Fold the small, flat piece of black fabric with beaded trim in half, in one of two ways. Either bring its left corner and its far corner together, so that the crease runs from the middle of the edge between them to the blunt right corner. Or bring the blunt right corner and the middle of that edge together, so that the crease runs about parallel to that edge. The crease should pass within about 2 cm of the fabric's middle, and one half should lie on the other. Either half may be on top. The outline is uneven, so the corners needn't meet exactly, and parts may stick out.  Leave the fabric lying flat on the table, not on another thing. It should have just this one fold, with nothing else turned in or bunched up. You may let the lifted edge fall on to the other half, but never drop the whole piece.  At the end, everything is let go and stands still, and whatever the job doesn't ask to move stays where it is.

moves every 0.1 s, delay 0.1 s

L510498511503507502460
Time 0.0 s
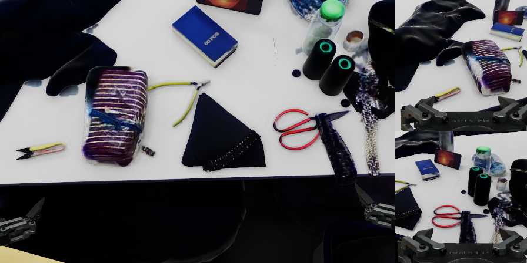C571 R583703303474558578595498532102e584663156 L418705294522559578597498474102e416655150

L520496523506514503460
L514498517505510502460
L513500516504510502460e472499515
L520499521505515503467e462500523
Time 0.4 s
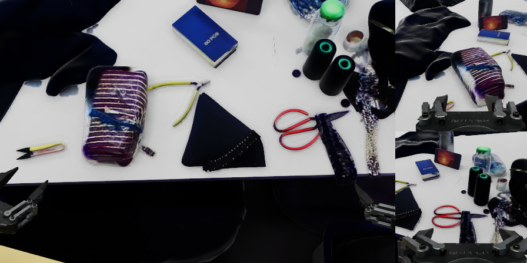C571 R583703303474558578595498532102e584663156 L425704302533554577591504458049e408656156

L513499516504510503480
L513501515504510503493
L521499522505515504500
L514500516503510503500
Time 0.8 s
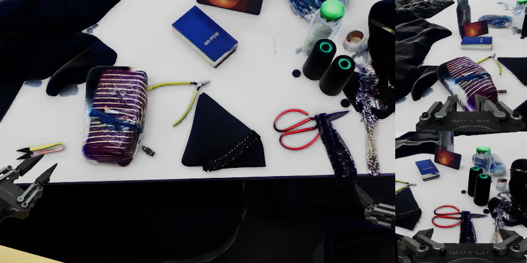C571 R583703303474558578595498532102e584663156 L433703310546550573580512442029e397657165

L514501515503510503500
L521501520505515504500
L513500516503510503500
L513503514502509504500
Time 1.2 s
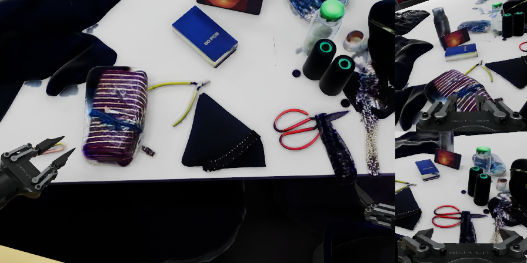C571 R583703303474558578595498532102e584663156 L439702316554549569570519431029e386659178

L522503520504515505500
L515501515503510503500
L513504514502510504500
L523505519503515506500
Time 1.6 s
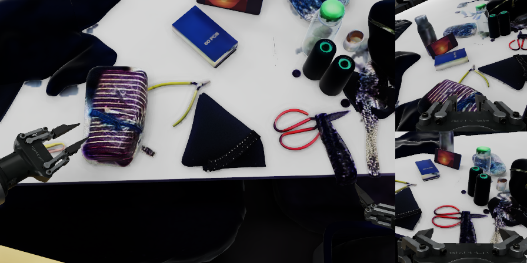C571 R583703303474558578595498532102e584663156 L446703322562549562558525422029e380659189

L513502515502510504500
L513505513501510504500
L523506518502515506500
L525506523503517509500
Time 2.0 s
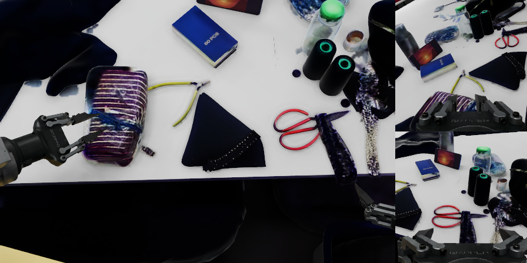C571 R583703303474558578595498532102e584663156 L454704328569551551541531414029e375659205

L525508522502517509500
L526508522502517508500
L527508522502516508500
L527510520501516509500
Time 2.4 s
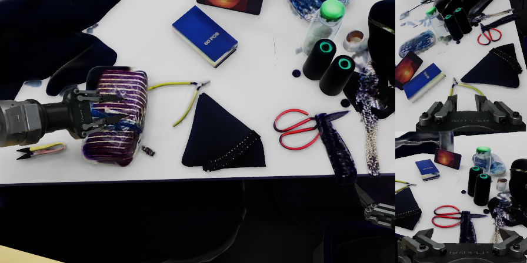C571 R583703303474558578595498532102e584663156 L466707338573560533510539408029e377664231

L527510520500516510500
L527511520500515510500
L528512519500515510500
L527514516499515511500
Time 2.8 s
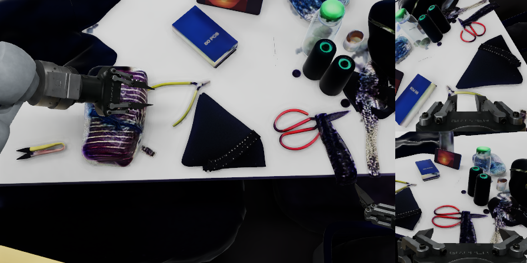C571 R583703303474558578595498532102e584663156 L477711344570569519485539409029e386668251

L527514516499515512500
L526515516499514512500e526483553
L526516515498514512500e527478552
L512511509499508508500
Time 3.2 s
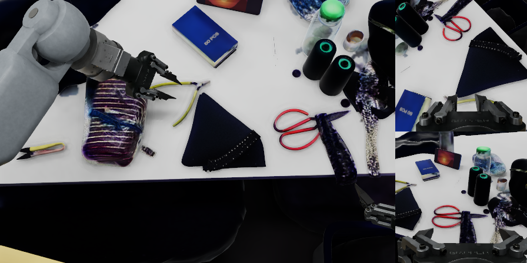C571 R583703303474558578595498532102e584663156 L490717351558582502456533416029e399665273

L512510507499506507500
L512514507498508509500
L520510507499509508500e522478532
L507507505499504505500e505477520
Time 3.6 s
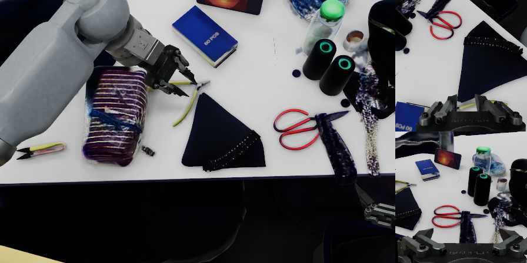C571 R583703303474558578595498532102e584663156 L496720353550586495446527421029e408661283

L502507506499503505500
L506508504499503505500
L509506503500504505500e511485515
L505505503500503504500e506482514
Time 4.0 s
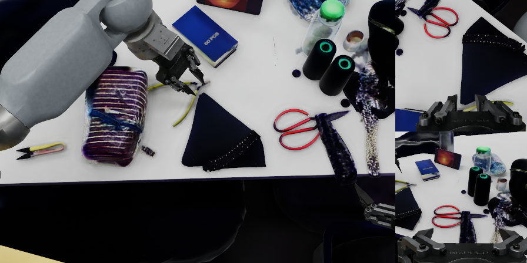C571 R583703303474558578595498532102e584663156 L499723354544590492440522424029e413655290

L502504504500502503500
L503505502499502503500
L504504502499502503500
L504503503500502502500e506485510
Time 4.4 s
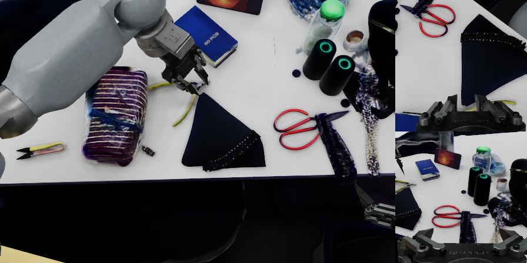C571 R583703303474558578595498532102e584663156 L502725355539592490436519426029e416650294

L503503503500502502500e504482510
L498503503
hold
hold
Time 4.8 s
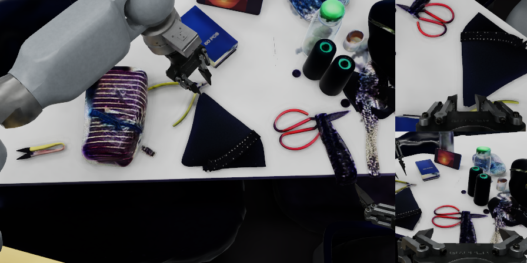C571 R583703303474558578595498532102e584663156 L502725356537592489434518427029e418646297

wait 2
L502513502
L503523503
L502524500
L501519500
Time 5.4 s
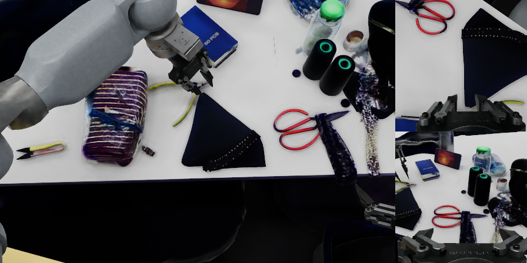C571 R583703303474558578595498532102e584663156 L503731356537592489434518427029e420648297

L503515501e505497503
L503515499e505496504
L500511501
L501508501
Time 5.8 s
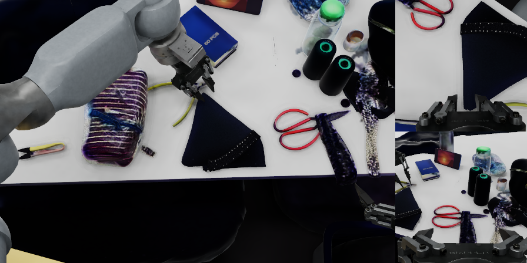C571 R583703303474558578595498532102e584663156 L504737357537592489434518427029e422648297

L502507500
L501508498
L501507499
L502507499e503497502
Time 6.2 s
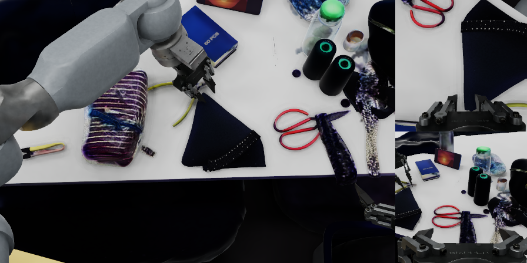C571 R583703303474558578595498532102e584663156 L505739357537592489434518427029e423648297

L503507498e503496503
L500504499500500501471
L499503499500500501471
L499502500500500501482
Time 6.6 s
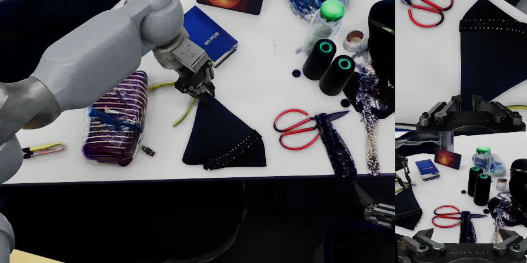C571 R583703303474558578595498532102e584663156 L506741357537592489434518427009e424647298

L499502499500500501492
L499501499500500500492
L499501499500500500492
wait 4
L500489502507500497492
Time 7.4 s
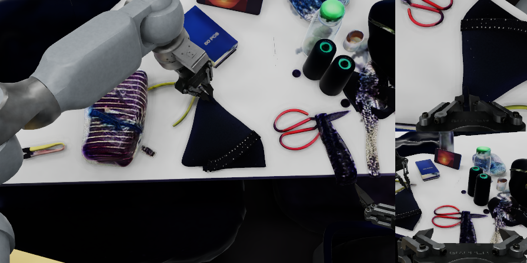C571 R583703303474558578595498532102e584663156 L506741356537592489434518427009e421647297

L500477505514500494492
L501471500516501493492
L506471494517502492492
L504473488517501492492
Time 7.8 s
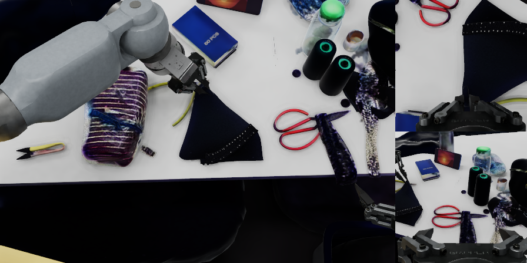C571 R583703303474558578595498532102e584663156 L504732359545589510437539433009e407646291

L500475484517500492492
L501475480517501492492
L500476477516501492492
L499478475517500492492e468506461
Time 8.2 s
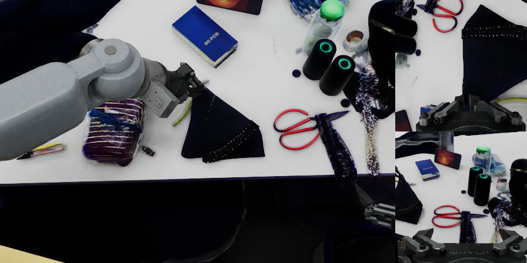C571 R583703303474558578595498532102e584663156 L501723353554578532444561445009e390647278

L497482474517499493492e470507459
L497487470516499493492
L497489471517499493492
L496499469516499493492
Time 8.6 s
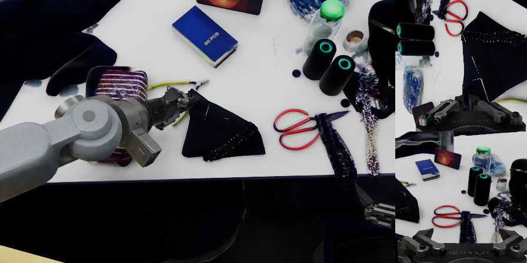C571 R583703303474558578595498532102e584663156 L498718346559563550451577460009e380648264

L497505470516499493492
L496513474515498494492
L496519476514497495492
L495524481513497496492
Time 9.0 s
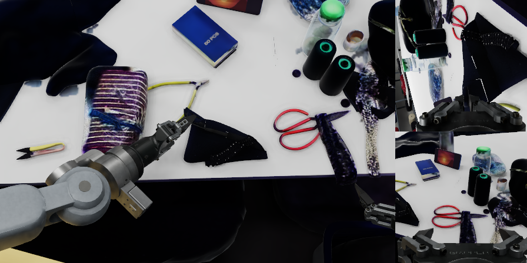C571 R583703303474558578595498532102e584663156 L496720335563543565460590480009e375651252

L496528484511497496492e509528480
L497519493506498498492e507521484
L495515493505498499492
L496507493508498498492
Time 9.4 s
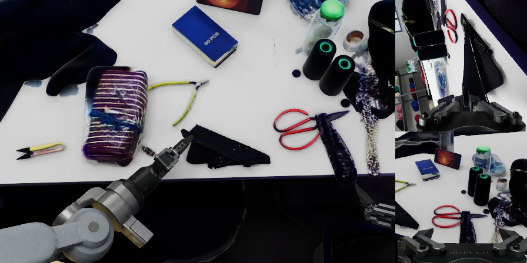C571 R583703303474558578595498532102e584663156 L495729329562530572466593491009e377660245

L497515487506498499492
L498509494503499500492e504512486
L498506496e502509485
L497505496
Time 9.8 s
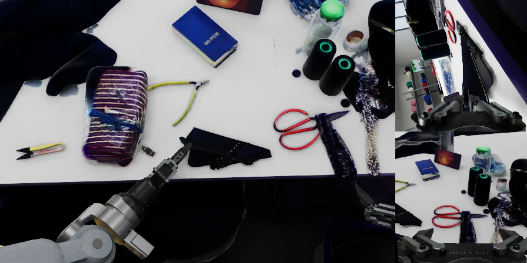C571 R583703303474558578595498532102e584663156 L494732325562523575467594498009e379664240

L498506495
L499504496
L499503497501500499492e502506489
L499504496e503507486
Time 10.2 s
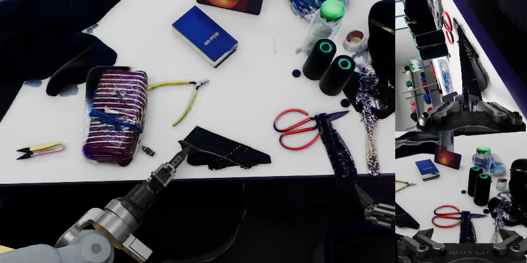C571 R583703303474558578595498532102e584663156 L493734323562523575467595498009e379665237

L498505497
L498503498
hold
Le502504493
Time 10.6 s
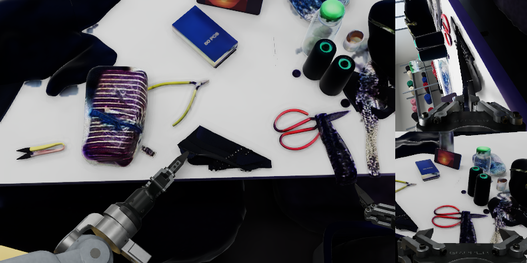C571 R583703303474558578595498532102e584663156 L493735321562523575468595498009e379667234

Le502504494
hold
hold
hold
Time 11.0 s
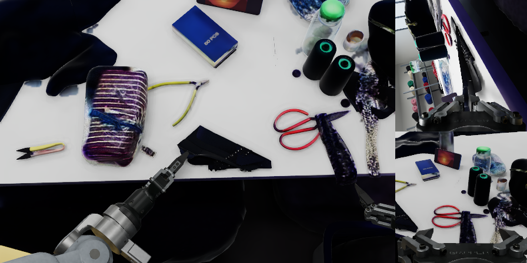C571 R583703303474558578595498532102e584663156 L492735321562522575468595498009e379667232

hold
L501500499500500500514
L502499498500500500514
L500499493495500502516
L500500489489500503508e492491492
L499494485485500503506e488485491
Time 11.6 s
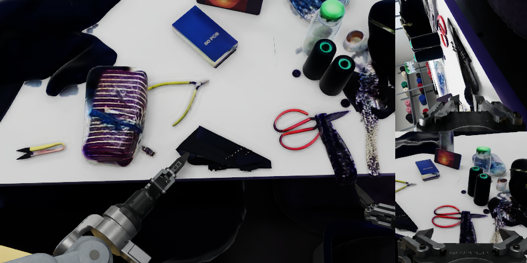C571 R583703303474558578595498532102e584663156 L492737320561529574465593492024e378666232

L499489482483500503500
L499479478483501503509
L500470477484501504508
L502459480484501504520
